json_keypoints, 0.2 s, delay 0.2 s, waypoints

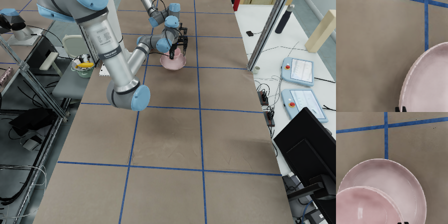R 399 -72 139, 1 23 -97, -1 -97 -23, 5. L 404 88 64, 0 -38 -92, -2 -92 38, 5. Camera 426 -1123 1004, -3 56 -83, 100 5 0
{"right": {"points": [398.8, -99.4, 255.5, 399.6, -59.5, 141.7, 399.3, -84.2, 135.8]}, "left": {"points": [404.9, 133.9, 175.2, 404.3, 76.6, 69.0, 404.6, 99.6, 59.5]}}

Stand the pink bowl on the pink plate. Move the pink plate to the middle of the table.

{"right": {"points": [399.7, -89.7, 255.4, 400.8, -53.8, 140.5, 400.6, -73.4, 136.1]}, "left": {"points": [404.9, 133.6, 175.0, 404.3, 78.4, 68.0, 404.6, 96.9, 60.3]}}
